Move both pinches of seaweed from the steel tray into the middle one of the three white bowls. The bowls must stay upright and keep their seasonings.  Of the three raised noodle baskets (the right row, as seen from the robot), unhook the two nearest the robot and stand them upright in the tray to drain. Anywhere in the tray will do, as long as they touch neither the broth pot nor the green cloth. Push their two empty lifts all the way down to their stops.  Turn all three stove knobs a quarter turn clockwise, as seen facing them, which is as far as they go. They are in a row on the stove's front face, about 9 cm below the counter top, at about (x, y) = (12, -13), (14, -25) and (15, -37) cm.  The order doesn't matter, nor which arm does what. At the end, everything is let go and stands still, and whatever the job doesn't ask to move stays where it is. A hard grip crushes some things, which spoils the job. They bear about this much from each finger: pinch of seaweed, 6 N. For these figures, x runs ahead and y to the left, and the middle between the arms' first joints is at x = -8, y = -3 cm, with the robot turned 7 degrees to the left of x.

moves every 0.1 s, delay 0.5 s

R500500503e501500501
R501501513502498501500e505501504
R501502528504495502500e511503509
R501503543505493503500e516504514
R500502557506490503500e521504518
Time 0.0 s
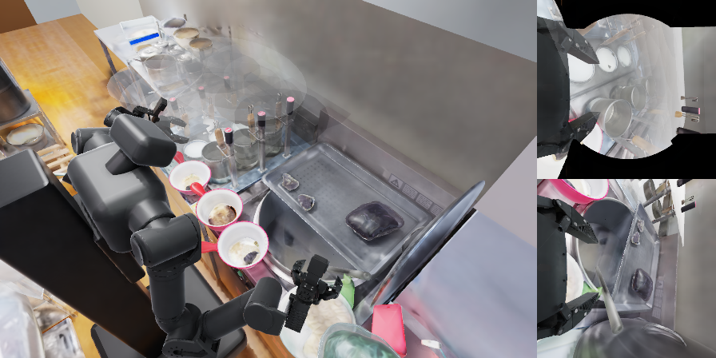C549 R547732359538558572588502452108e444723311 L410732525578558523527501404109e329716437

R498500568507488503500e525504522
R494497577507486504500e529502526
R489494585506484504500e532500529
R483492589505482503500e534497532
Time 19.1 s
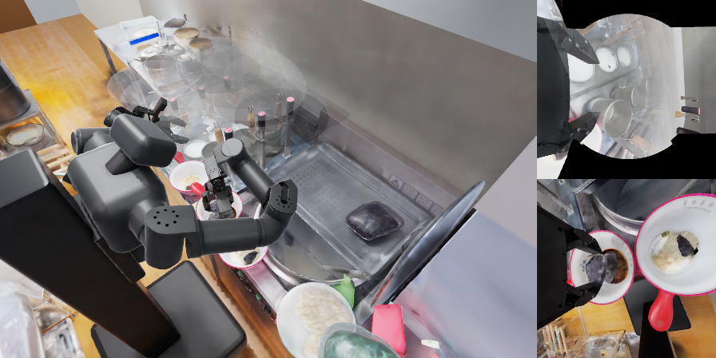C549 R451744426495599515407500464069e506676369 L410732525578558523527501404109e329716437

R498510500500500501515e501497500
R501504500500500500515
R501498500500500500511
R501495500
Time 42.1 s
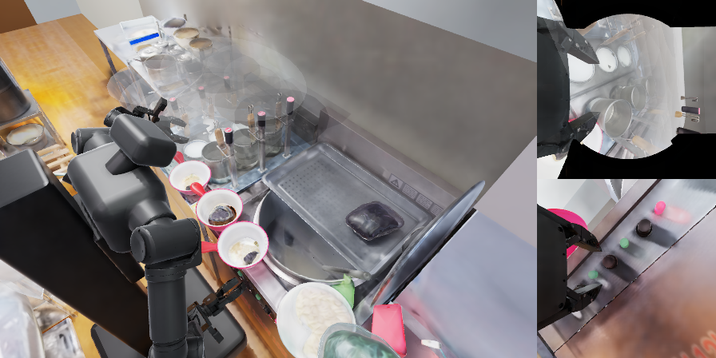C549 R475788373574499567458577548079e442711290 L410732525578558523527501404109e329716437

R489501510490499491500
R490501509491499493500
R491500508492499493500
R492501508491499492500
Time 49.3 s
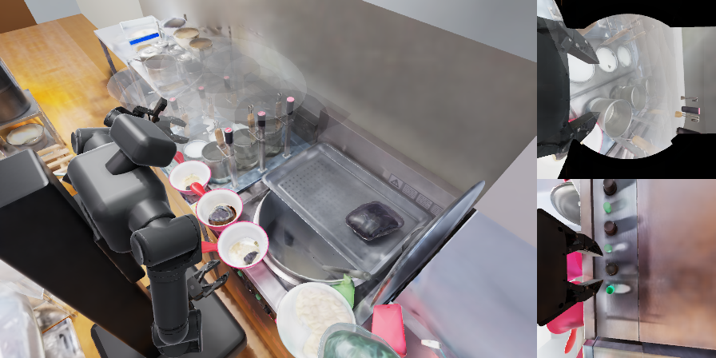C549 R458783385576497565435499576059e436722309 L410732525578558523527501404109e329716437

hold
hold
hold
hold
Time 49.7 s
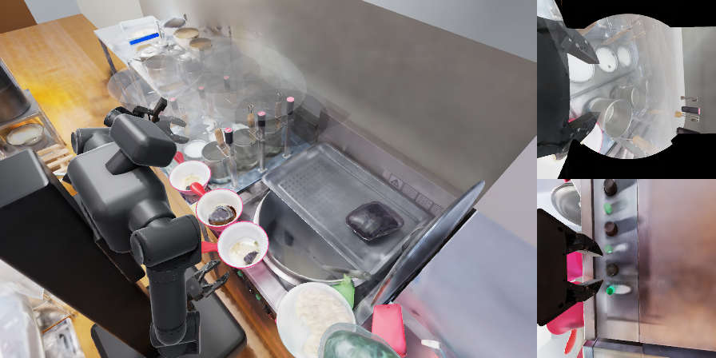C549 R457783384576498564436499576059e435722309 L410732525578558523527501404109e329716437

hold
L501499499501501500500e498498500
L503497498504503501500e491494499
L507494494508505502500e482487499
L514491488511508501500e474480498
L520488480512511499500e469474498
L525485472512512497500e466468500
L531481462510511494500e466463502
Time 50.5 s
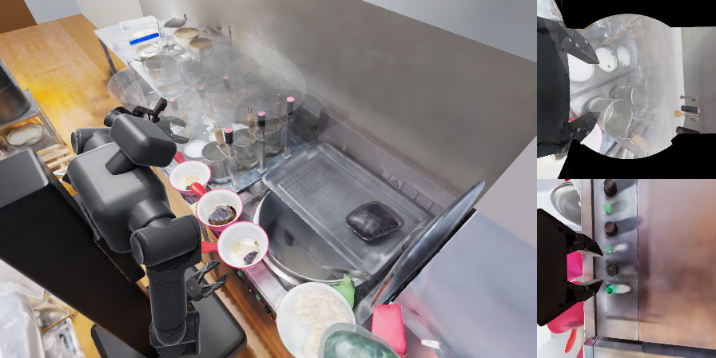C549 R457783384576498565435499576059e435722309 L411731525579557523526504404109e326714437

L534477453506511490500e468459504
L533474448502510487500e472457508
L529473450497507486500e476457510
L524473453492504485500e482459513
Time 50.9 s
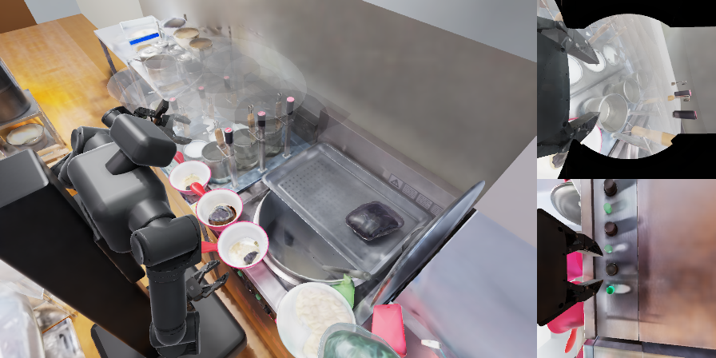C549 R457783384576498565435499576059e435722309 L420724518583550523514521403109e316704437

L518475460489500486500e486462513
L512480469488498488500e491468513
L508484478488497491500e494474512
L504491487490497494500e497481510
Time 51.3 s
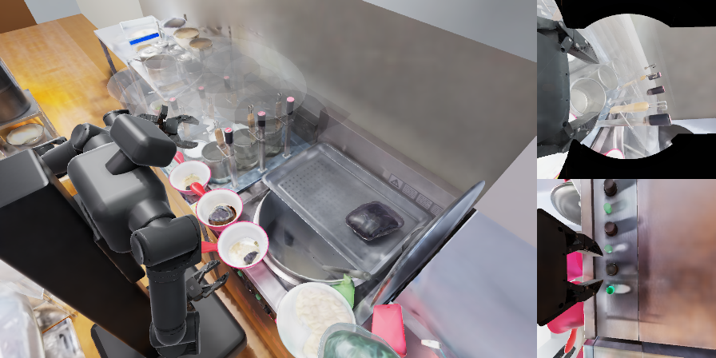C549 R457783384576498565435499576059e435722309 L434711500594531514507524403109e305689440

L502495492494498497500e499489506
L501500496497499499500e499496502
L501500498
hold
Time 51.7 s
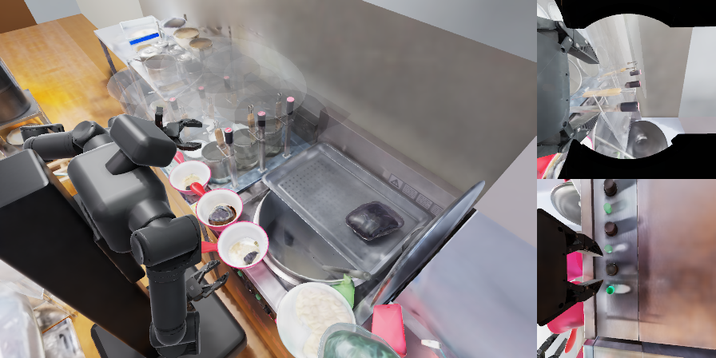C549 R457783384576498565435499576059e435722309 L440701488598514514513506401109e300676445

hold
hold
L506500500500492499460
L512501501500484498460
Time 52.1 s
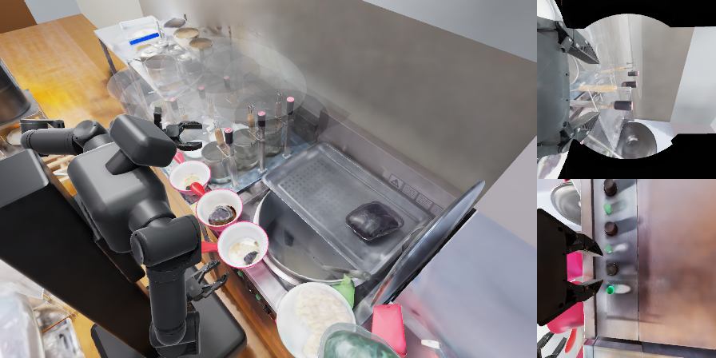C549 R457783384576498565435499576059e435722309 L441699486598512515515500401109e300672447

L517500494499484497460
L517500494499484497460
L518499494500484497475
L518499495500484497485
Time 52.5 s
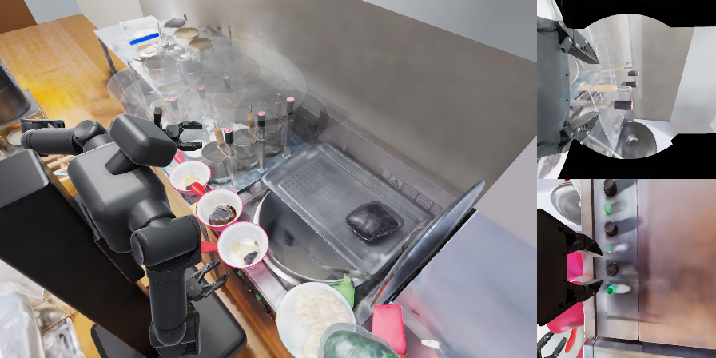C549 R457783384576498565435499576059e435722309 L441700488597512522522501402104e301674448

L520498499500492497495e527527523
L522498503e521517519
L514500507500500500460
L508499505500500500460
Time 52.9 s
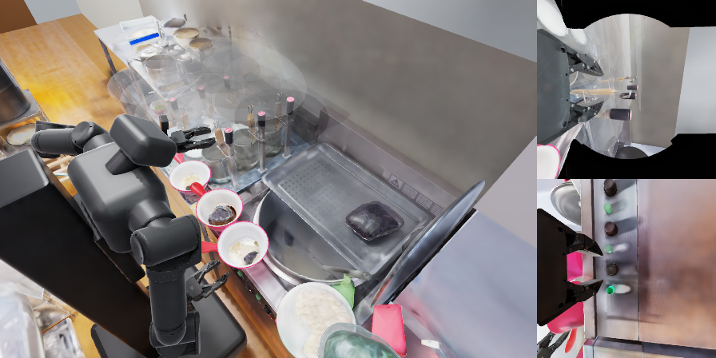C549 R457783384576498565435499576059e435722309 L447701488587509548548500412052e306682454

L504499503500500500464
L503501502500500500483
L502499500501500501486
L500497499501498504486
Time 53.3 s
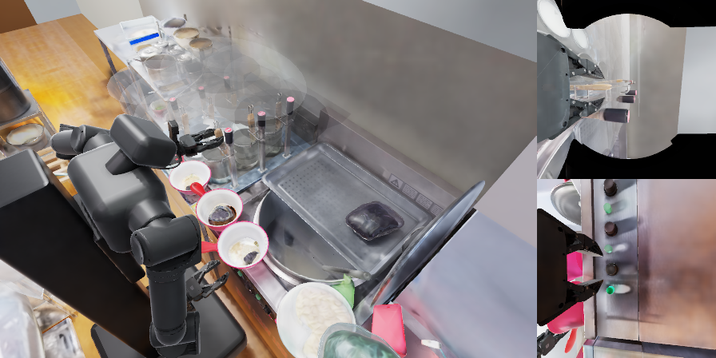C549 R457783384576498565435499576059e435722309 L454701489584507554554499416037e314690460

L499493499501498505486
L499487499501499500490e503493510
L499480500501498497490e502495508
L501477499499498496490
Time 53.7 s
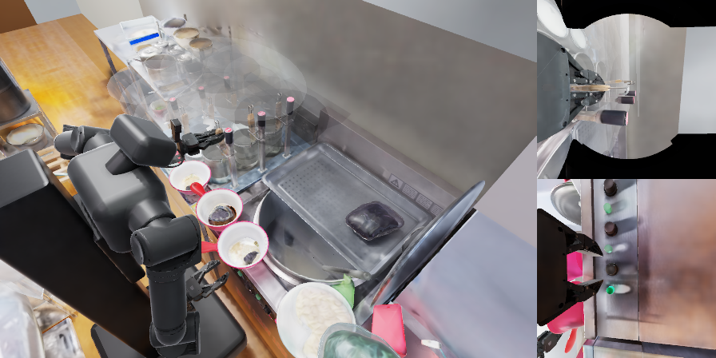C549 R457783384576498565435499576059e435722309 L455700490584507554554499416015e316691462

L502473497499499496490
L502470497500500497490
L502479497
L502488497
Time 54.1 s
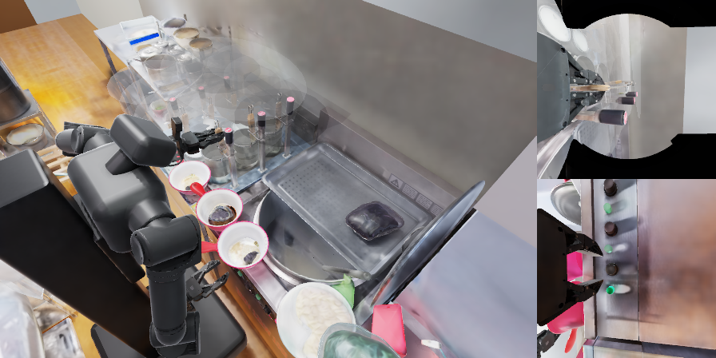C549 R457783384576498565435499576059e435722309 L454697490582510557557501418015e317690465

L501494497
L501494497
L501495497
L501497497
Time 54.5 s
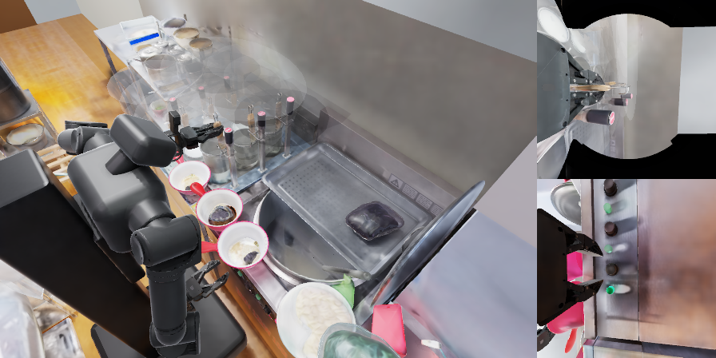C549 R457783384576498565435499576059e435722309 L454690490581509558559499419014e318690467

L501497497
L501497497
L498474501
L494450506
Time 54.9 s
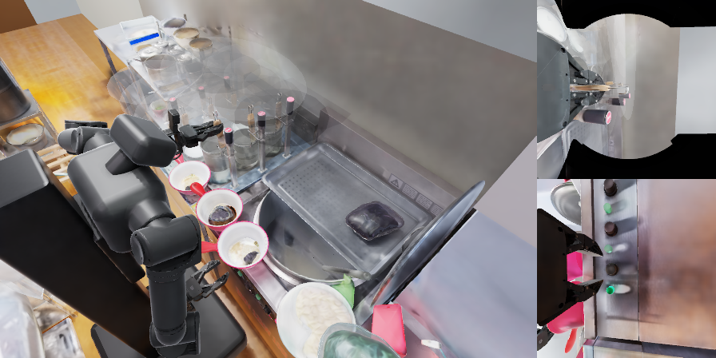C549 R457783384576498565435499576059e435722309 L454689490581508558559499419014e318688468

L497435504503506498490
L501434502504510498490
L504435501503512499490
L505432503504512498490
L505431505504512498490
L505433504503512498490
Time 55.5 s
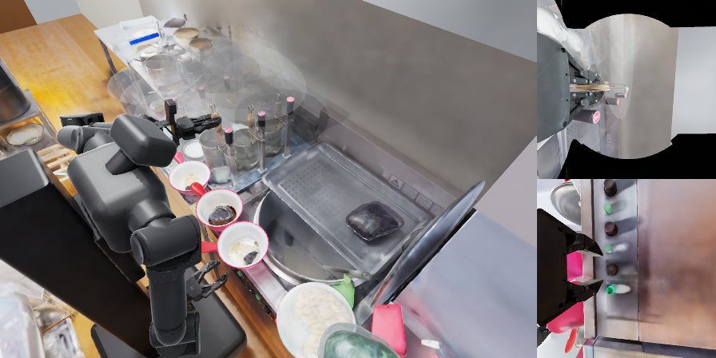C549 R457783384576498565435499576059e435722309 L453675490584510554554497416014e318683472

L506433504503512498490
L507437502502513499490
L509442500502512499490
L510447497501512499490
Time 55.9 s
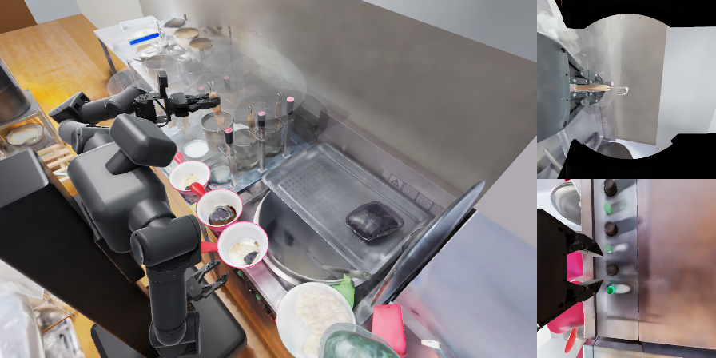C549 R457783384576498565435499576059e435722309 L457648487594510531532498405014e320670479

L513455492500513499490
L516460491500513499490
L520467486500510499490
L524470482500507499490
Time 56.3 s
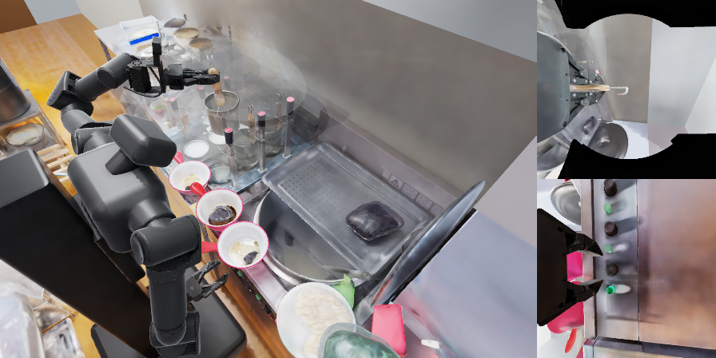C549 R457783384576498565435499576059e435722309 L460628485599509513514500401014e323657484

L525480478500505500490
L524487480500503500490
L520492484500503500490
L521495483500503500490
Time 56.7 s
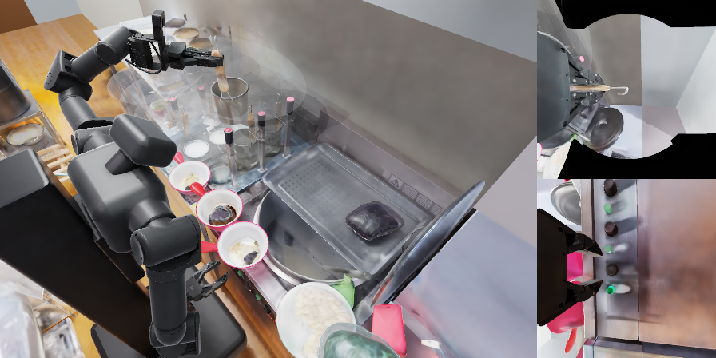C549 R457783384576498565435499576059e435722309 L467612478599509494494500400014e329641487

L523498480500502499490
L525500477500502500490e522484503
L515501487
L515501487499502500490
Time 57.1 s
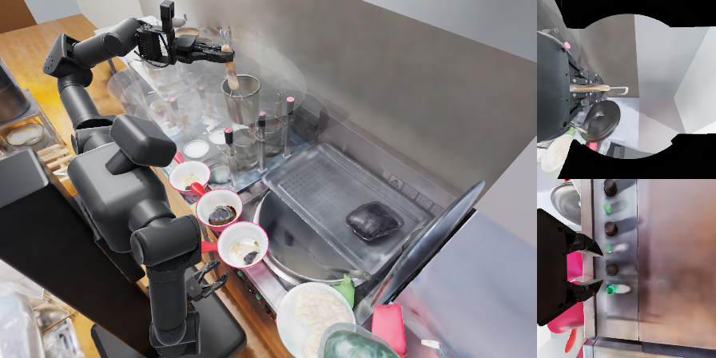C549 R457783384576498565435499576059e435722309 L477607468599509486486501401014e336628488

L521501483499502499490
L525505477500503499490
L517504485
L517506486500502500490
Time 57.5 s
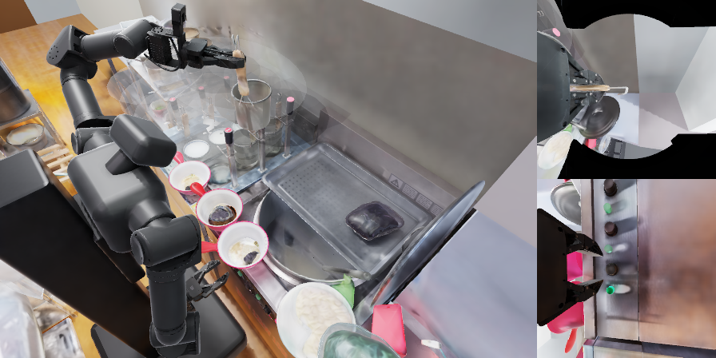C549 R457783384576498565435499576059e435722309 L485607459598510482482501402014e343621488

L522506482500503500490
L525509479500503500490
L517505488
L517507489500501499490
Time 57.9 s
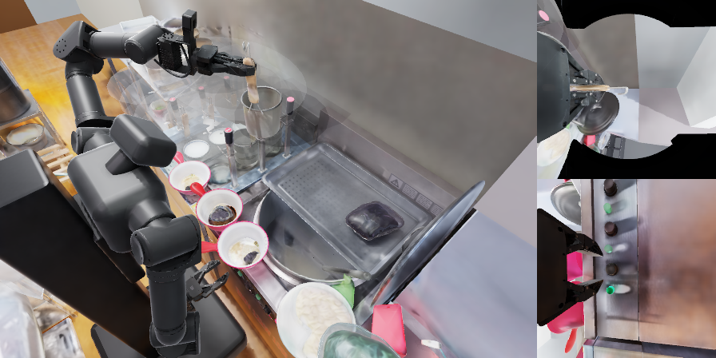C549 R457783384576498565435499576059e435722309 L493609451597509478478500402014e351617488

L522509485500502499490
L525514481
L516507491
L516509491500501500490
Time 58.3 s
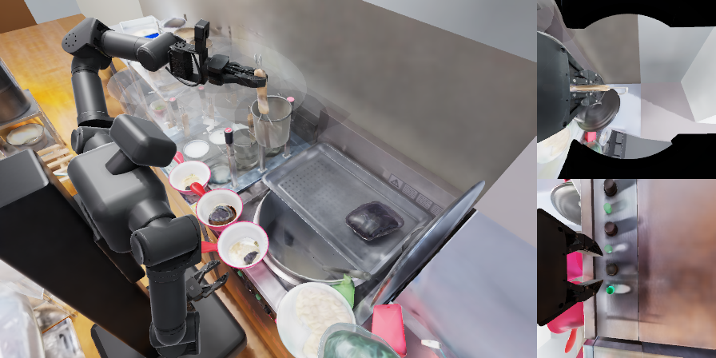C549 R457783384576498565435499576059e435722309 L502614442596509474474501404014e361613488

L522511488500502499490
L525518484
L516510494
L515511494499501500490
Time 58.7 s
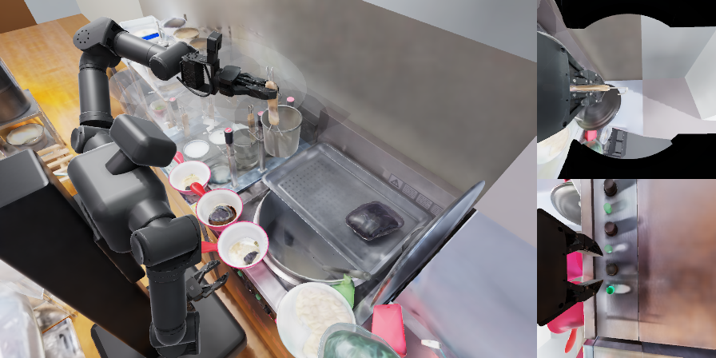C549 R457783384576498565435499576059e435722309 L509619435595510471471501404014e370611488

L521514491499502499490
L525522486
L517514493
L516513494500501500490
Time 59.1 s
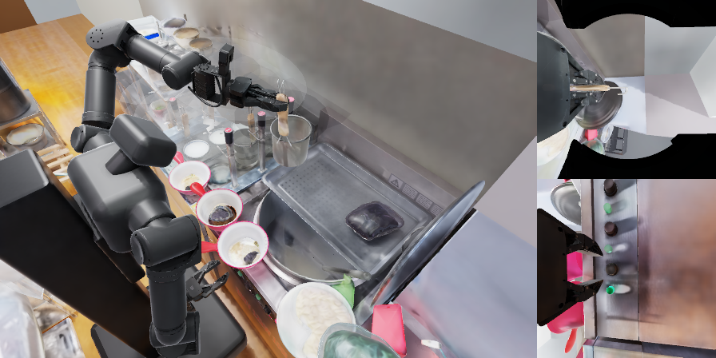C549 R457783384576498565435499576059e435722309 L516625429594510469468501405014e380611487

L521516492
L524523489500501500490
L517516494
L517515495499501499490
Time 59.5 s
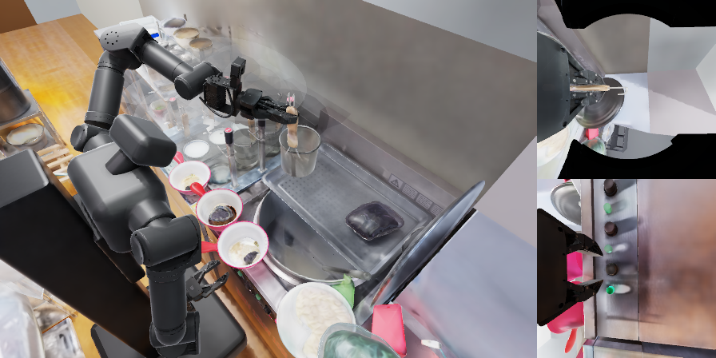C549 R457783384576498565435499576059e435722309 L523632423593510466466500406014e389612485

L522517491
L524525488500501500490
L517516493
L517515495499501500490
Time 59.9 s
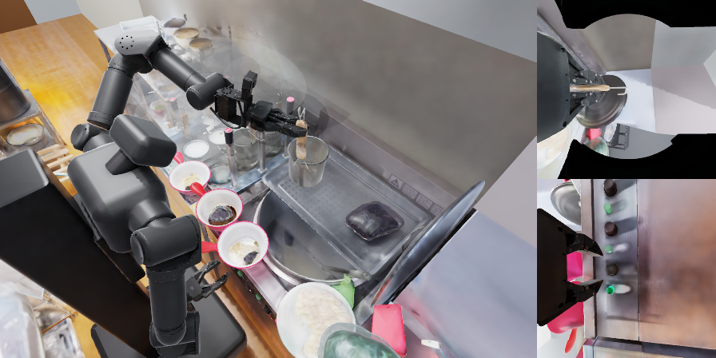C549 R457783384576498565435499576059e435722309 L530640419593511464463501407014e399615483

L521518492
L523524490500501500490
L518528493500502500490e520528498
L514530498500502499490e515532502
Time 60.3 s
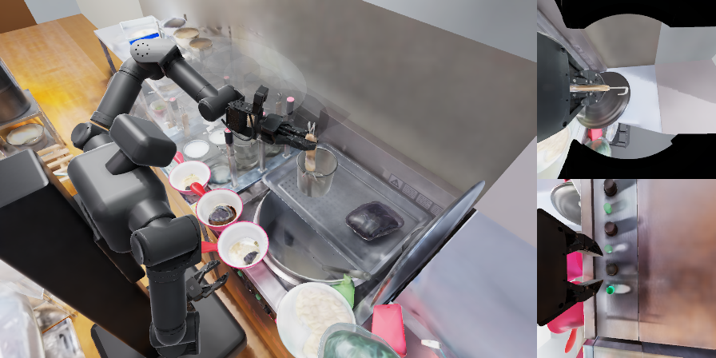C549 R457783384576498565435499576059e435722309 L538648413592510461461501408014e409620480

L512534499499502500490
L509522499
L505524502
L503528504e505528504
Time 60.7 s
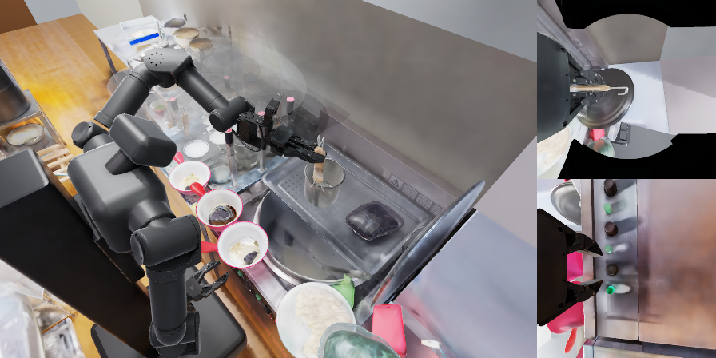C549 R457783384576498565435499576059e435722309 L545657408590510458457502410014e417627478

L503531504e503529504
L503522506
L504511505
L503509504
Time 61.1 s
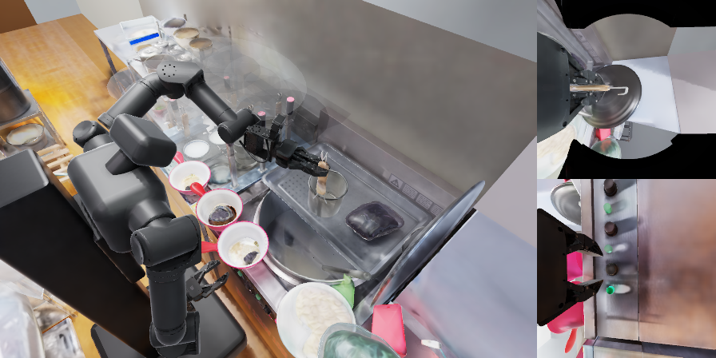C549 R457783384576498565435499576059e435722309 L547668407589509455455501411014e421637478

L503505504
L503503504e498513504
L503501504500499499533e497514504
L503500506499499500533
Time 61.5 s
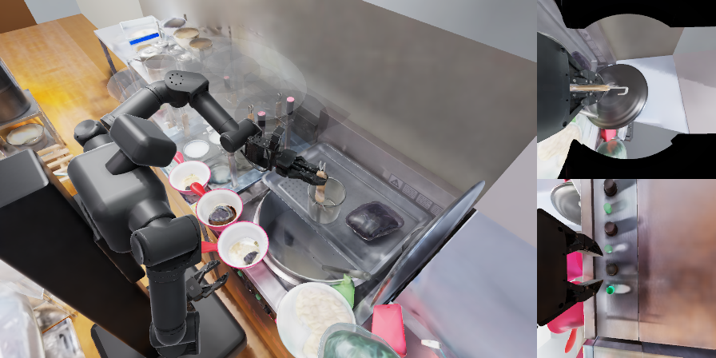C549 R457783384576498565435499576059e435722309 L547679407589510455455501411014e422645478

L501499507499499500528
L498499507500499500511
L489489510
L481480514e478491518
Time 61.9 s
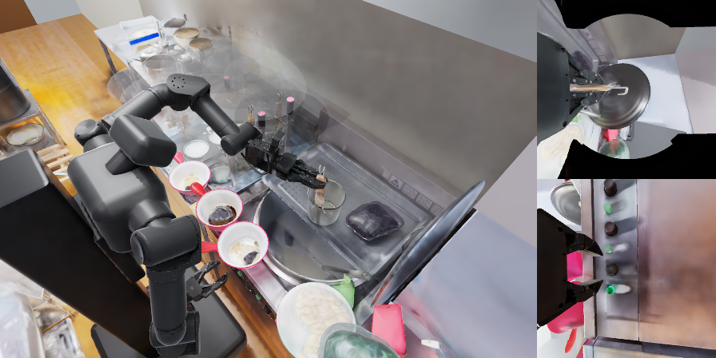C549 R457783384576498565435499576059e435722309 L547681406589510455454501411018e423648479

L477471517e473487521
L476467516
L486478510
L497492505
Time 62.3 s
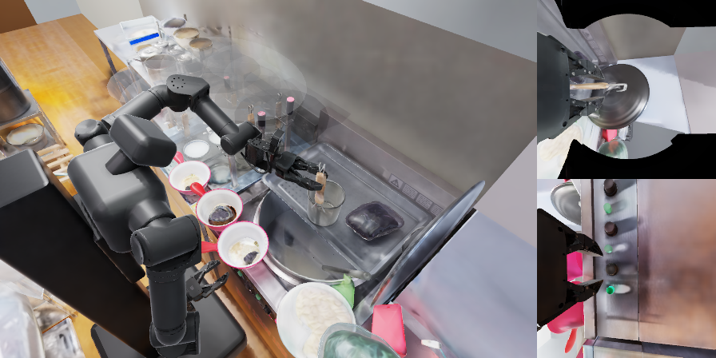C549 R457783384576498565435499576059e435722309 L545680408589510454454501411046e419647481

L501502503
L501502504
L501501504
L501501503
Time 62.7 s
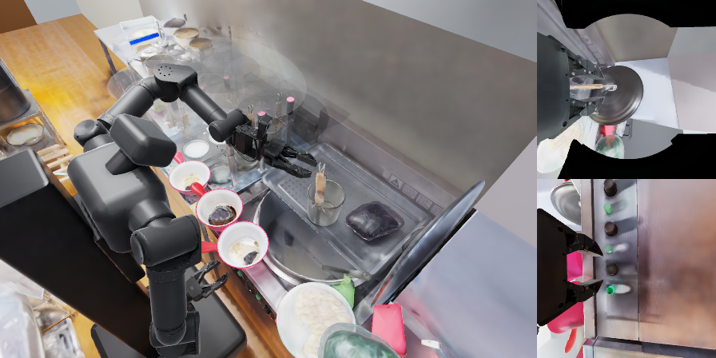C549 R457783384576498565435499576059e435722309 L537668413589509455454501411046e412643487

L501501502
hold
hold
hold
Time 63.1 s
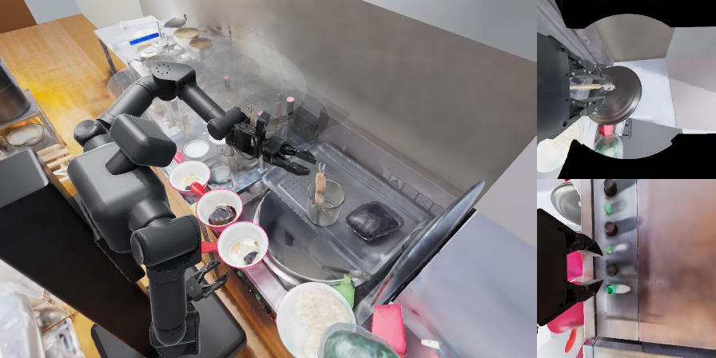C549 R457783384576498565435499576059e435722309 L536669413589509455455501411046e411642487

hold
L489499510500496503490
L477497519500492505490
L471493519500491505492
L470494518500492505486
L470494518500492505488
L471493519500492505491
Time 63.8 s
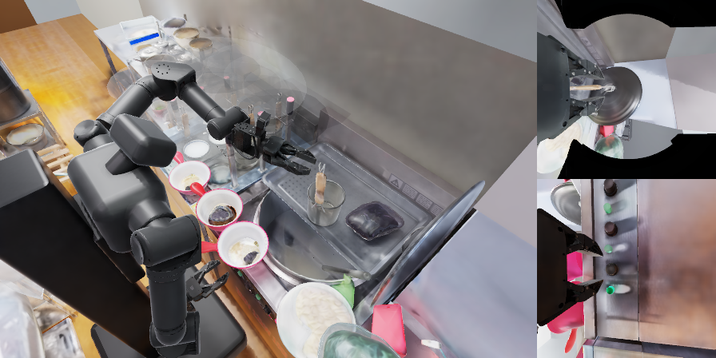C549 R457783384576498565435499576059e435722309 L535670416590511458458500409044e408641489

L471493517500492505486
L471493519500491505488
L471494518500492505492
L471494519501492505490
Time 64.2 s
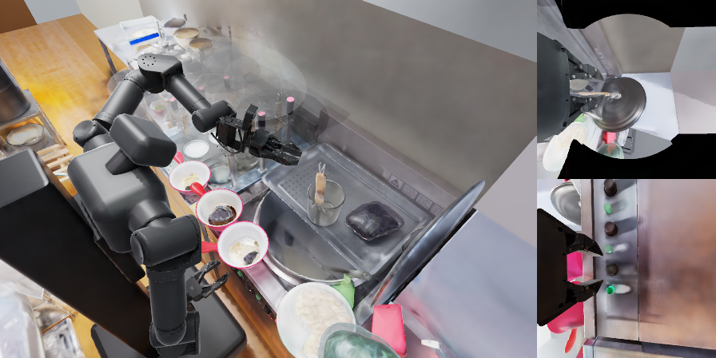C549 R457783384576498565435499576059e435722309 L524668426594519471472497404028e397636493

L471495520501492505492
L473495519500492505495
L473496519500491505494
L472496519501491505500
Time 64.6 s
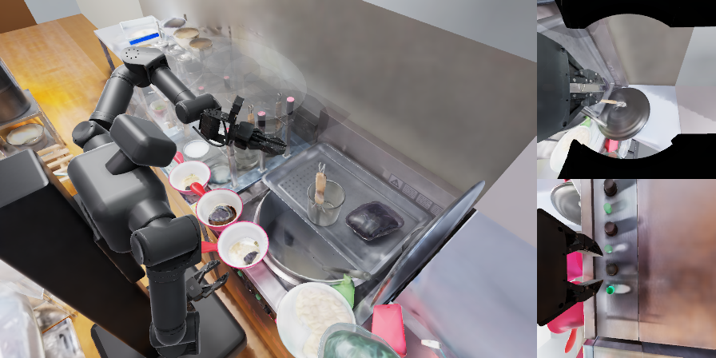C549 R457783384576498565435499576059e435722309 L512667434595527484485494401015e385632496

L472496520501492505500
L473496521500492504500
L473497521500491504500
L473499520501491505500
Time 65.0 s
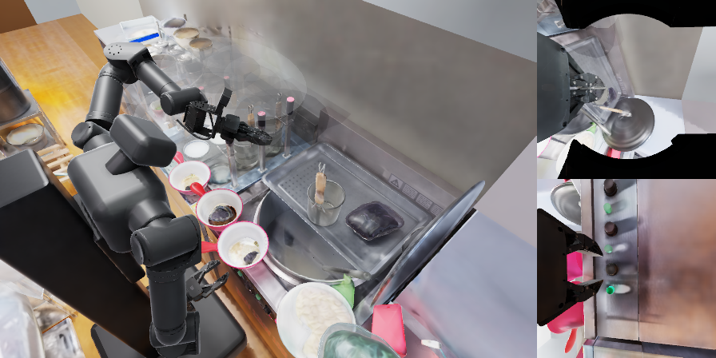C549 R457783384576498565435499576059e435722309 L501667444593536497499494400000e373630497

L473499520501492505500
L473499521500491505500
L473499522500491505500
L474500521501491505500
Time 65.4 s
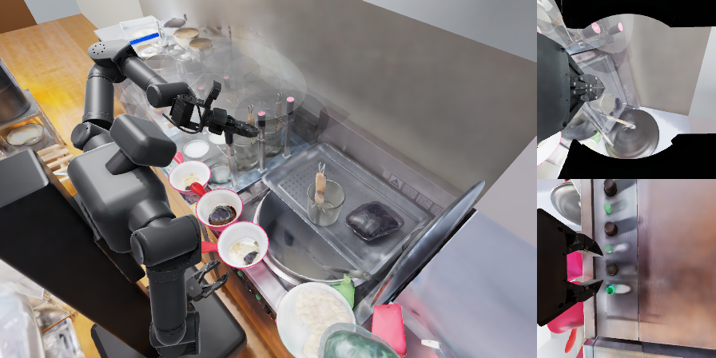C549 R457783384576498565435499576059e435722309 L489667454589544510514494401000e362629496

L474501522501490505500
L477501518500492505500
L481508515500494504500
L483514515500495502500
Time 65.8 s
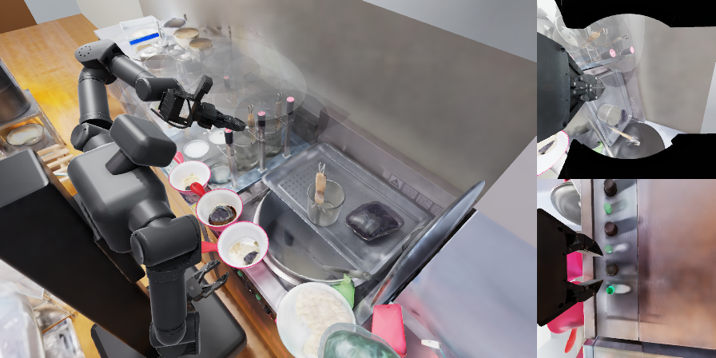C549 R457783384576498565435499576059e435722309 L477668463583552522527496404000e353631495

L490524507
L496530501
L498535497
L499536497
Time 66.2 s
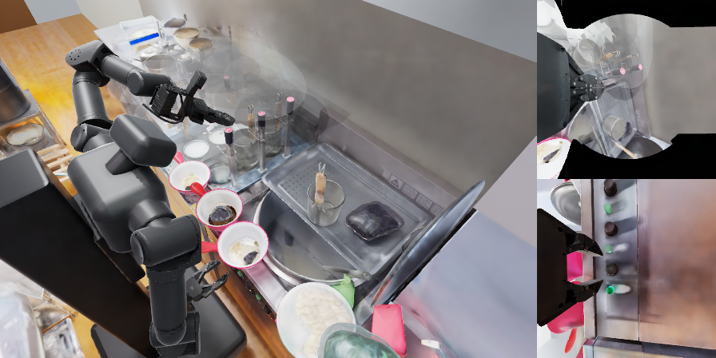C549 R457783384576498565435499576059e435722309 L468670472576557532540499408000e347633494

L499538496
L497543496499501503500
L496543495498501503500
L496543495498500503500
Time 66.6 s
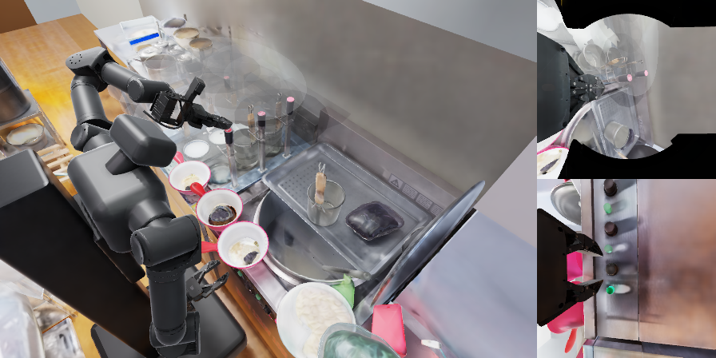C549 R457783384576498565435499576059e435722309 L465680475575557534542500409000e344639495

L496545495498500503500
L496543495498501503500
L496544495498501503500
L496545495499501503500
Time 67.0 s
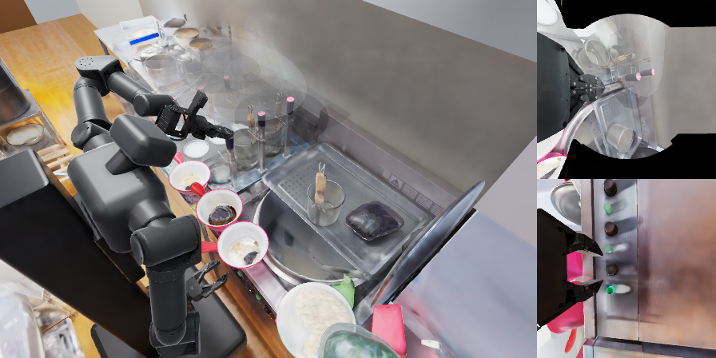C549 R457783384576498565435499576059e435722309 L466693475576555535542500409000e346644496

L496539495498501503500
L496532496498501503500
L496524496
L496520496
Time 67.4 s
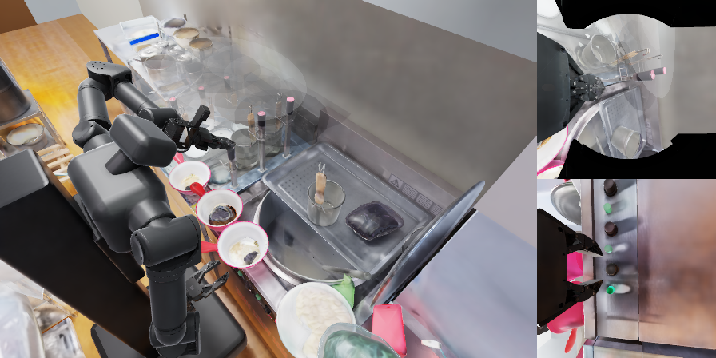C549 R457783384576498565435499576059e435722309 L467706475576555535542500409000e349649498

L496513496
L496510496499500503500
L495493497499500503500
L495476497499501503500
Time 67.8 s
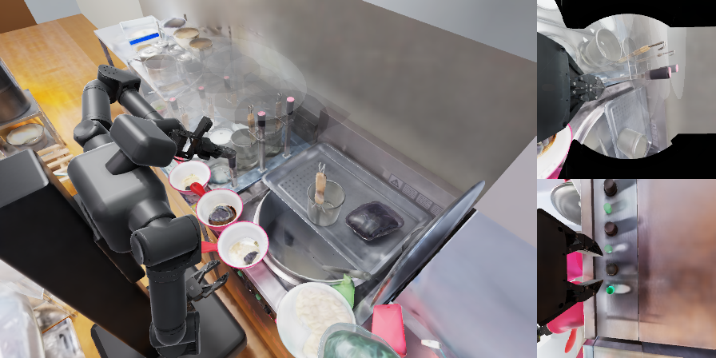C549 R457783384576498565435499576059e435722309 L466717475575556534542500409000e352652498

L500462509500498497514
L507454521502495491511
L506461531503493489527
L507463537503492487520
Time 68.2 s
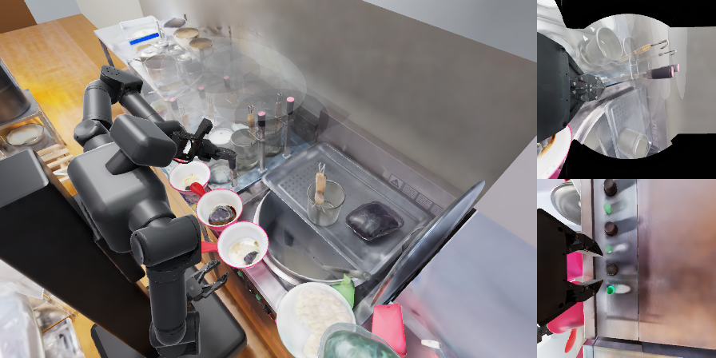C549 R457783384576498565435499576059e435722309 L466717474574557534542500409000e351652498

L507466541503490486531
L507466542503490486522
L503482524501495493514
L501494507500499498505
